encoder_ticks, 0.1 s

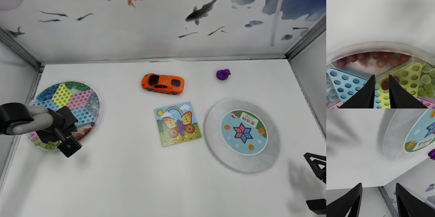R joints -38 91 -72 -95 -61 0 10, 377 -460 86, 69 7 -72, 39 80 46, 44. L joints -42 46 -44 -72 -41 -38 -67, 483 297 46, 0 0 -100, -66 75 0, 17. Camera 350 -4 551, 39 -2 -92, -1 -100 1
1617,3088,1229,967,1355,2043,2165,44,1566,2570,1553,1223,1585,1620,1282,17

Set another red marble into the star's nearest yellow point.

1617,3088,1229,967,1355,2043,2165,45,1568,2566,1551,1225,1583,1624,1279,18
